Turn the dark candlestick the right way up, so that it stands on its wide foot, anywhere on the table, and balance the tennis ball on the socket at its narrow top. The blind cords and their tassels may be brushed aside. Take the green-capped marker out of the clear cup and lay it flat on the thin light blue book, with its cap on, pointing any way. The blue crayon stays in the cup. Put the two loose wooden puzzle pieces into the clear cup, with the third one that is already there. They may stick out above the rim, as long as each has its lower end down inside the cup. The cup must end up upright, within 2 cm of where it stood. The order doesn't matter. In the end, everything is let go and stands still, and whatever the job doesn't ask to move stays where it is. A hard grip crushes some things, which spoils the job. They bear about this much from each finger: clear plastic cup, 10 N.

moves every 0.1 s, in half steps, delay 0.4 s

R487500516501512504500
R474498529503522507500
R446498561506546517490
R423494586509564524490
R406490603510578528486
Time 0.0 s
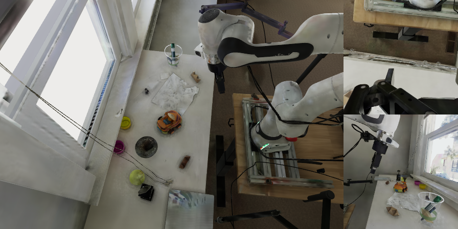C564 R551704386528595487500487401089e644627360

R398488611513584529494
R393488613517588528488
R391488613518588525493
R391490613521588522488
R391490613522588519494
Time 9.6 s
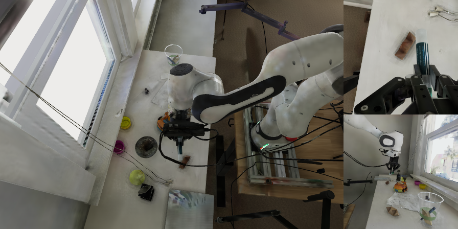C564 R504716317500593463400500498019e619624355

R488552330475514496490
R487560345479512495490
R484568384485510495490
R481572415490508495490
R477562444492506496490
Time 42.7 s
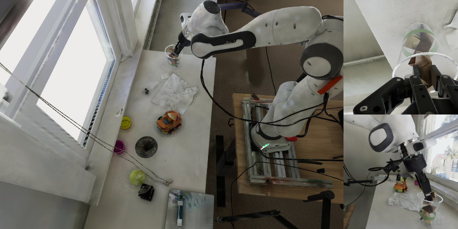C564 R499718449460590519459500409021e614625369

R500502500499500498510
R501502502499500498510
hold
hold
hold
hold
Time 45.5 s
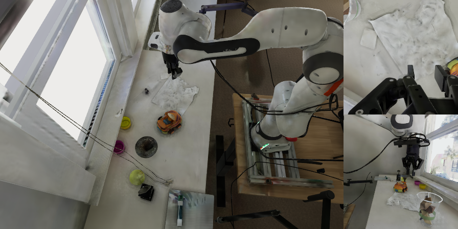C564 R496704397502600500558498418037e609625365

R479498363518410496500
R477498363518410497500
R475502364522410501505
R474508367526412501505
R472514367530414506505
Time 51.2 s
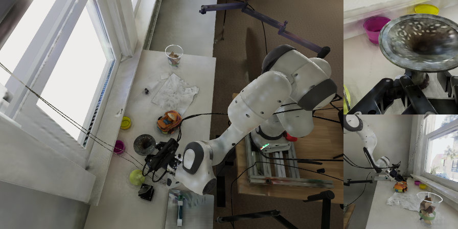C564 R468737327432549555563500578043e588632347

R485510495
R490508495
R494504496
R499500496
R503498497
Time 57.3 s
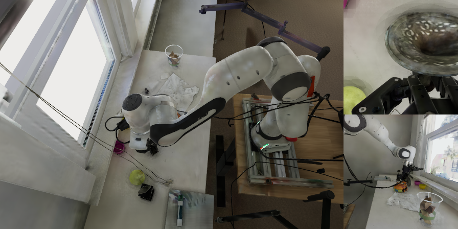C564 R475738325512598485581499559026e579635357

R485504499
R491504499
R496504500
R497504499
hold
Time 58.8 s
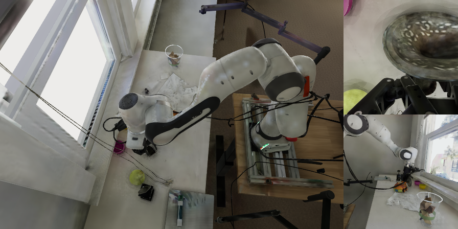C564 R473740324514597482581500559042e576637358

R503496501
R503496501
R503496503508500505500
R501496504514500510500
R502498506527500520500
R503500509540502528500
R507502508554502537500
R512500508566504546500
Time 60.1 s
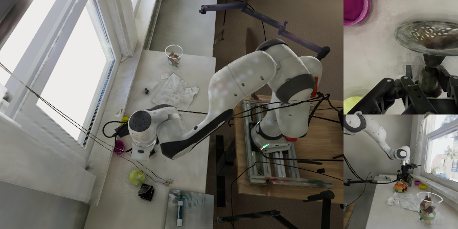C564 R469739325491599514580499560042e581634353

R502494516541502536500
R502492516532504529500
R499492513526504524500
R497496510520504518500
R496498508516502515500
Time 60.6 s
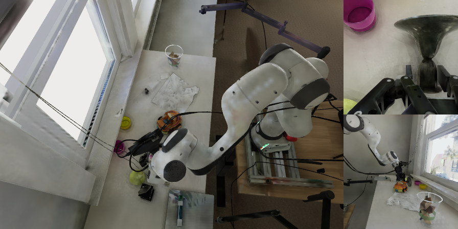C564 R470738325465580548580498560042e585632348

R496502506511502513500
R495502504508502510500
R495504504505502509500
R495502504505502507500
R495502504505502507500
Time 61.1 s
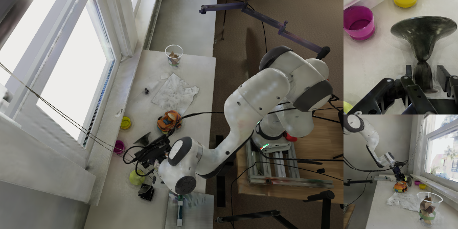C564 R471737327459571557580498560042e586633346

R498504501504502505500
hold
hold
hold
hold
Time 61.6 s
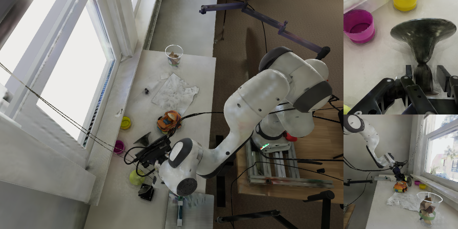C564 R470737327458569559581499559042e585633346

hold
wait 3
R498498501500498500460
R498498501500500500460
R500498500500500500461
R500498500500500500472
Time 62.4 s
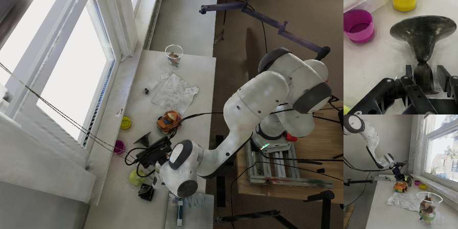C564 R470737327458568559581500559042e585633345

R500498500500500500475
R500498500500500500475
R500498500500500500475
hold
hold
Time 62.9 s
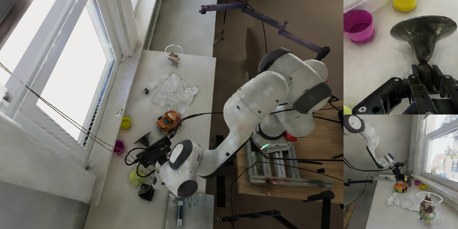C564 R470737327457568559581500559025e585633346

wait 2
R500486500494500496490
R500476500489502493490
R503462501474508482490
R504450500460512472490
R504444500444514463490
R501444497432516461490
R500450496423516460490
R498456494420518462490
R499464492420518464490
R499468492418518464490
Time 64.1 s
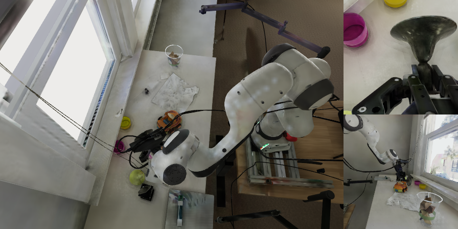C564 R472731328476586545587498549025e587632349

R498474490417518467490
R496480489416520469490
R489488489413520473490
R488494490412520475490
R486500490411520478490
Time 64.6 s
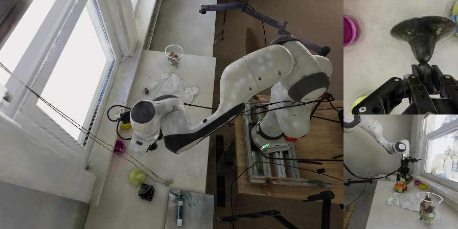C564 R474724328502600497593499536025e587631355

R485504493409522480490
R483508494418520486490
R483510496424518490490
R487514494438514495490
R491514493450512497490
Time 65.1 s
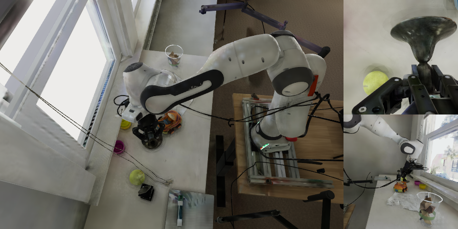C564 R476723327514583445598498521025e581634363

R493512494464510501490
R495508493473506502490
R496502495479504501490
R497502497484504502490
R496500500486504503490
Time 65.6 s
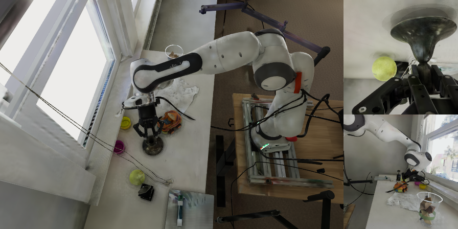C564 R474727327512557418599497512025e575638369

R496500500491504503490
R496498501491502503490
R496498500493502503490
R496498500493502503490
R496498500493502503490
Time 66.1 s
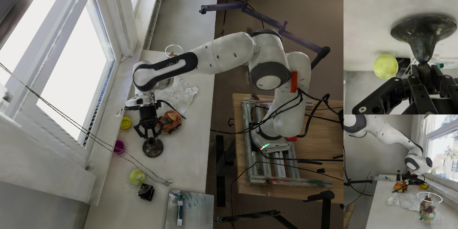C564 R474728326511551415599497511025e573640371

R498498501493502503490
hold
hold
hold
hold
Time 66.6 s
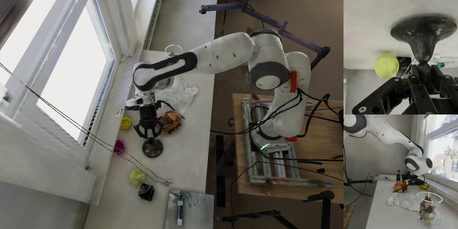C564 R474728326510550414599498510025e573640371

hold
hold
hold
hold
hold
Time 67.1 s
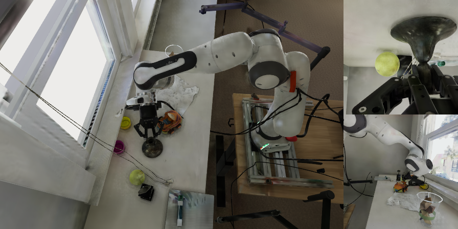C564 R474728326509548413599499510025e573640371

R501500502502500499535
R500500500502500499535
R500500500502500499535
R500500500502500499526
R500500500502500499517
R501500502502500499507
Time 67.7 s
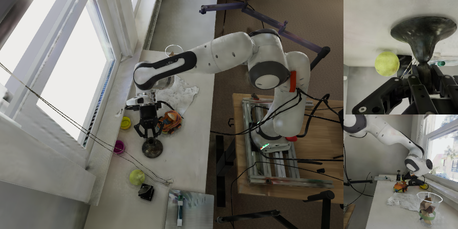C564 R474728326509548413599499510034e573640371

hold
hold
hold
hold
hold
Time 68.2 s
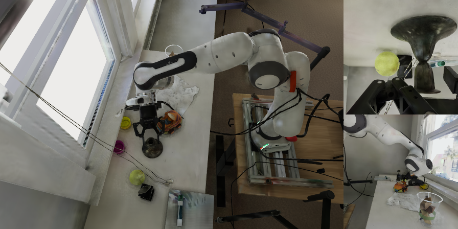C564 R474728326509548413599499510060e573640371

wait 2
R499482509
R497460516
R493424515511502500500
R489396515520502501500
R482406487537506503507
R480426458551508505507
R474460431562510505511
R470484413566512505507
R465500413566512505509
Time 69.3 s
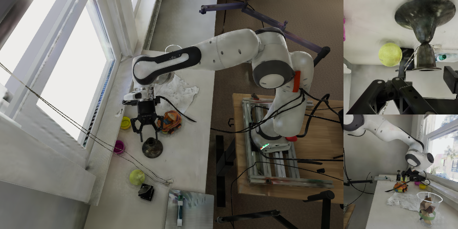C564 R472716329508554416600499508060e577637369

R461506418565514503505
R457512424563514504508
R452514428563514502500
R447520426562514500508
R441528422561514498500
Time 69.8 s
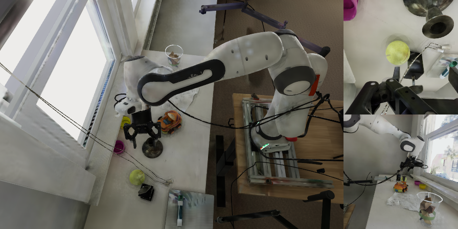C564 R468710314502584445600498502076e584632360

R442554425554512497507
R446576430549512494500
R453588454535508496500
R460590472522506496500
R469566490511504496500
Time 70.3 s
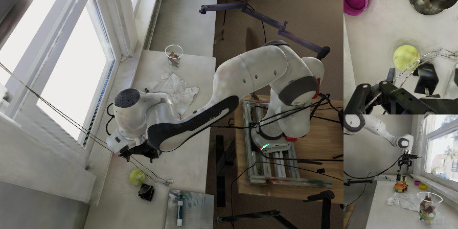C564 R464711301498599484600501493086e579636351

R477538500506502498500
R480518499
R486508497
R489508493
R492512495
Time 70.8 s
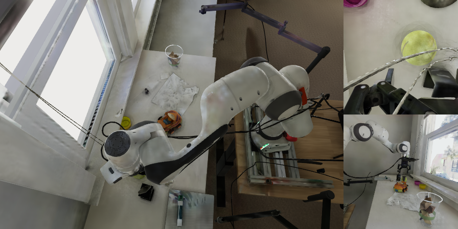C564 R460723296500600499599500489089e570643345

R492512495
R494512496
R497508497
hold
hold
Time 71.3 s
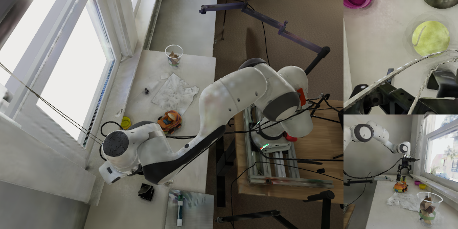C564 R459723296499600499599501489089e569644344

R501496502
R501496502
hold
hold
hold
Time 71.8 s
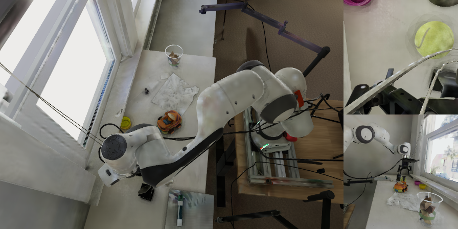C564 R458725295500600500599500490089e568645343

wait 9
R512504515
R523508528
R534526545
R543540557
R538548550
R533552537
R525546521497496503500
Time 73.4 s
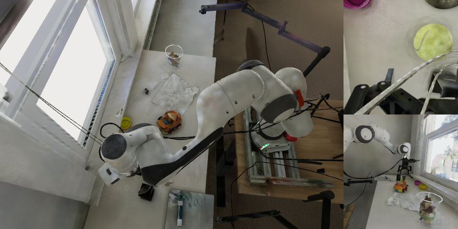C564 R459726297501600501599499489088e568644344

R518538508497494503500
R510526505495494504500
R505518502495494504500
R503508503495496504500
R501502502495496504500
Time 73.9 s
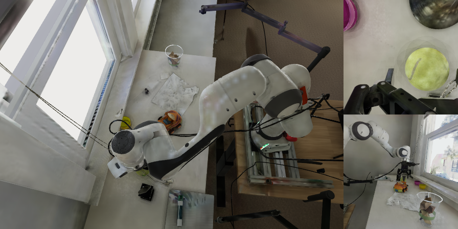C564 R464736304502600502599498487088e571642346

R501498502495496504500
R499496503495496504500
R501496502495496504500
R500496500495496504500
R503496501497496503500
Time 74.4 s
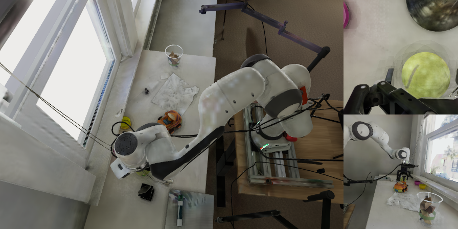C564 R465739304502600502599498487088e571642346

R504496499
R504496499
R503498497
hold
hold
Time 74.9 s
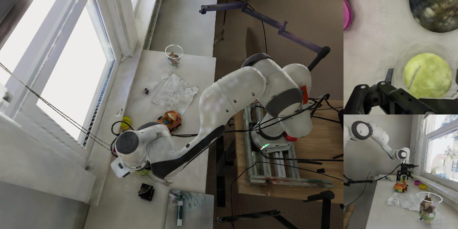C564 R464739304500600501599500489088e572641347

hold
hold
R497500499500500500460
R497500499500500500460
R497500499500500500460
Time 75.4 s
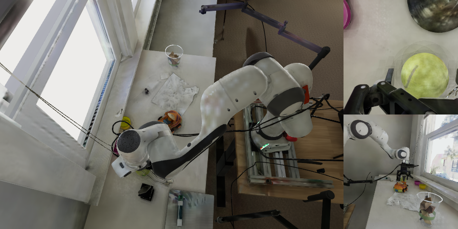C564 R465738304500600500599500489088e573640347

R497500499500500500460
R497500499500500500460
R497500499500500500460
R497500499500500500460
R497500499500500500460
